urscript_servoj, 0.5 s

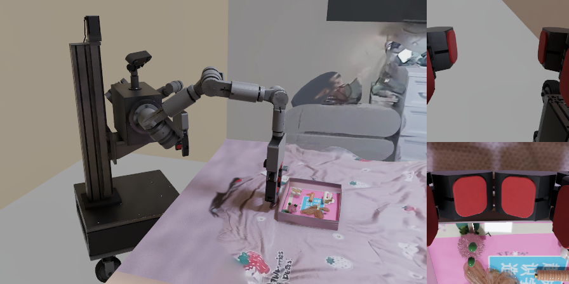R joints 38 65 -95 -44 -11 -82 21, 467 -711 13, -1 1 -100, 68 73 0, 0. L joints -127 -57 131 -118 -53 116 -57, 465 425 -160, 2 -1 -100, -3 -100 1, 106. Torso joints 183. Base. Head -52 38. Camera -407 -2049 859, 38 86 -34, 91 -41 0
servoj([0.6666, 1.1408, -1.6548, -0.7676, -0.1942, -1.4319, 0.3737]) # right
rq_move(255) # right
servoj([-2.2105, -0.9986, 2.2834, -2.0524, -0.9336, 2.0316, -0.9992]) # left
rq_move(0) # left
set_torso([0.183])
set_base([0.000, 0.000, 0.0000])
set_head([-0.9090, 0.6618])

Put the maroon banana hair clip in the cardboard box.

servoj([0.7175, 1.1500, -1.6652, -0.8550, -0.1885, -1.4203, 0.3889]) # right
set_base([0.000, 0.000, 0.0006])
set_head([-0.9071, 0.6622])
